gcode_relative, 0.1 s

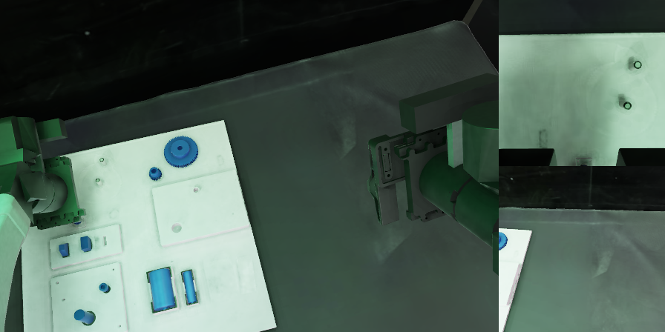R 340 -244 236, 76 1 -65, 1 -100 0, 73. L 508 208 39, 37 -3 -93, -9 -100 0, 10. Camera 182 -7 757, 41 -11 -91, -31 -95 -2

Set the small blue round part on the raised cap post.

T2 G91 G1 X0.3 Y-0.1 Z2.4 A0.0 B-0.2 C0.0 S24.3
